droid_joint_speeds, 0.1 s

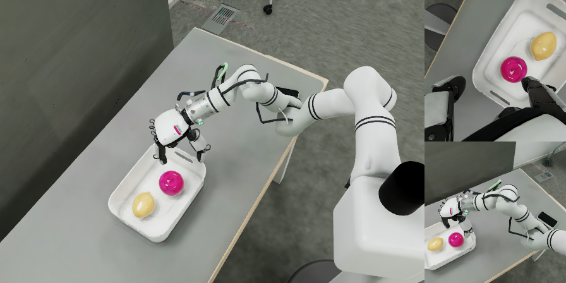R joints 43 -77 -99 102 32 -79 1, 365 293 185, -18 10 -98, 81 58 -9, 85, tips 38 15 148, 38 126 157, 9 70 85, -9 71 80, -29 73 76. Camera -12 687 1143, 30 -43 -85, -83 -56 0

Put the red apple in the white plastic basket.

[0.00, -0.01, 0.00, -0.03, -0.01, 0.01, -0.01, 0.06, 0.000, 0.000, 0.000, 0.000, 0.000, 0.000, 0.000, 0.000, 0.000, 0.000, 0.000, 0.000, 0.000, 0.000, 0.000]
